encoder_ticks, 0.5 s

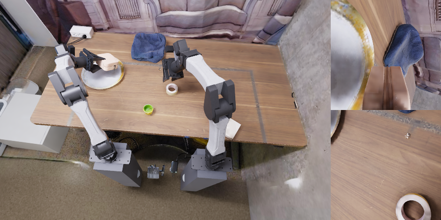R joints 25 114 100 -46 -17 7, 396 -9 121, 31 47 -83, 42 -85 -32, 52. L joints 32 129 102 -31 57 -37, 488 368 116, 69 -56 -46, 36 -28 89, 47. Camera -196 -18 897, 47 1 -88, 7 -100 2
2327,3346,3184,1528,1851,2133,52,2412,3514,3210,1690,2701,1629,47

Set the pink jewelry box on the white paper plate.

2403,3250,3085,1506,2049,2075,52,2442,3636,3436,1477,2675,1739,34
